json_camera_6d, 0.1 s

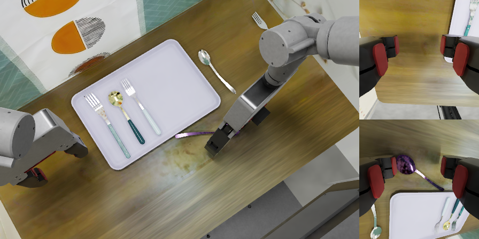R 135 43 1016, -22 45 87, -68 57 -46, 106. L -310 114 924, 0 24 97, 83 -54 14, 106. Camera 1032, 0 -25 -97
{"right": {"position": [0.135, 0.043, 1.016], "rotation": [0.698, 0.693, -0.179, -0.681, 0.566, -0.465], "gripper": 0.106}, "left": {"position": [-0.310, 0.114, 0.924], "rotation": [-0.560, -0.804, 0.199, 0.829, -0.542, 0.140], "gripper": 0.106}}

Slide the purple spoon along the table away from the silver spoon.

{"right": {"position": [0.134, 0.045, 1.016], "rotation": [0.696, 0.694, -0.181, -0.682, 0.563, -0.467], "gripper": 0.106}, "left": {"position": [-0.310, 0.114, 0.924], "rotation": [-0.560, -0.804, 0.200, 0.828, -0.542, 0.140], "gripper": 0.106}}
